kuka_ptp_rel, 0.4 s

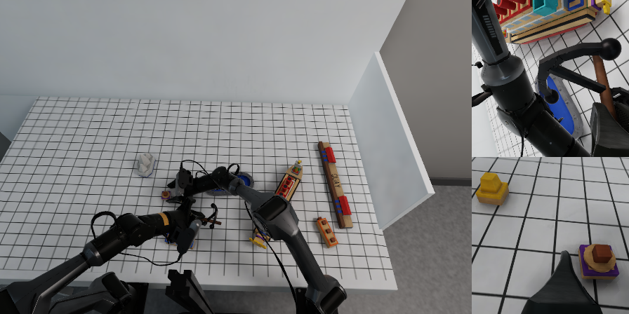R joints 40 140 -104 77 43 -108, 344 203 34, -8 87 -49, 100 9 -1, 55. L joints -43 59 -40 -18 29 101, 199 68 186, 38 -62 -69, -59 40 -70, 9. Camera -101 -35 988, 54 0 -84, 3 -100 2

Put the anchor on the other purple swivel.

R: PTP_REL {A1 -1.24, A2 -3.71, A3 2.34, A4 -1.70, A5 1.30, A6 2.00}
R: GRIP(30.7)
L: PTP_REL {A1 0.33, A2 -0.15, A3 2.59, A4 -2.43, A5 -2.11, A6 3.27}
L: GRIP(0.0)
